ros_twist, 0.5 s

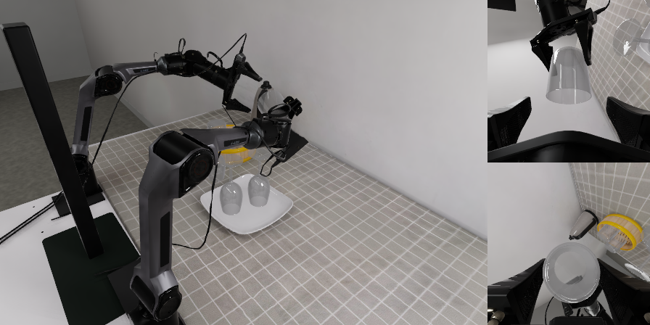R 491 -99 295, 68 69 -26, -62 35 -70, 76. L 477 14 327, 41 -86 -30, -19 24 -95, 100. Camera -98 -715 684, 50 67 -54, 80 -60 1

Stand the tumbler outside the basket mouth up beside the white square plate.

right_twist: {linear: {x: 0.000, y: 0.000, z: 0.000}, angular: {x: 0.00, y: 0.00, z: 0.00}}
right_gripper: {position: 0.070}
left_twist: {linear: {x: 0.033, y: -0.066, z: -0.022}, angular: {x: 0.00, y: 0.00, z: 0.00}}
left_gripper: {position: 0.100}
